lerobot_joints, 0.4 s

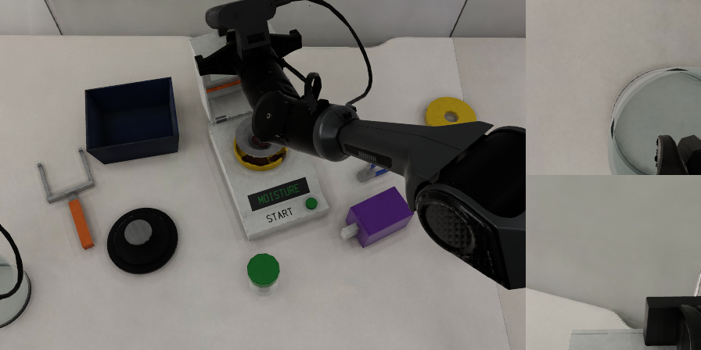R joints 37 130 -91 44 -30 -38, 529 57 203, 91 34 -24, 35 -94 0, 0. L joints 39 86 -23 -33 23 71, 192 400 79, 26 -1 -97, -3 -100 1, 29. Camera 3 7 713, 49 1 -87, 1 -100 0
{"right_j1.pos": 37.3, "right_j2.pos": 130.1, "right_j3.pos": -90.5, "right_j4.pos": 43.9, "right_j5.pos": -30.2, "right_j6.pos": -38.3, "right_grip.pos": 0, "left_j1.pos": 39.2, "left_j2.pos": 86.3, "left_j3.pos": -23.1, "left_j4.pos": -33.0, "left_j5.pos": 23.0, "left_j6.pos": 70.9, "left_grip.pos": 29}

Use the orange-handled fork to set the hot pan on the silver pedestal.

{"right_j1.pos": 38.4, "right_j2.pos": 119.4, "right_j3.pos": -73.9, "right_j4.pos": 42.4, "right_j5.pos": -36.5, "right_j6.pos": -34.4, "right_grip.pos": 0, "left_j1.pos": 39.1, "left_j2.pos": 85.6, "left_j3.pos": -23.4, "left_j4.pos": -31.6, "left_j5.pos": 23.8, "left_j6.pos": 68.8, "left_grip.pos": 48}
